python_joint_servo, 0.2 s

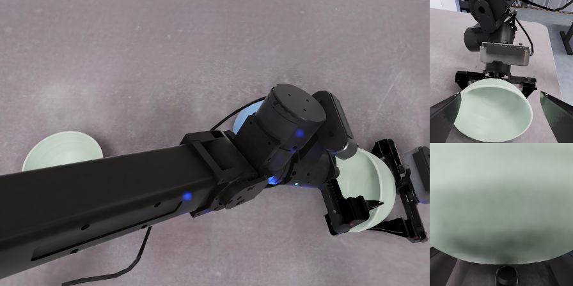R joints -11 120 68 -58 -49 -117, 309 -233 14, -9 78 -61, 99 10 -1, 89. L joints -52 115 82 4 25 11, 294 -188 151, 14 -88 -46, -98 -19 7, 89. Camera 79 4 604, 49 3 -87, 5 -100 0
right.servo_j([-0.199, 2.096, 1.194, -1.017, -0.861, -2.047])
right.gripper.move(0.089)
left.servo_j([-0.914, 2.015, 1.428, 0.068, 0.439, 0.194])
left.gripper.move(0.089)

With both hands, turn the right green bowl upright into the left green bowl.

right.gripper.move(0.088)
left.servo_j([-0.966, 1.961, 1.335, 0.085, 0.307, 0.047])
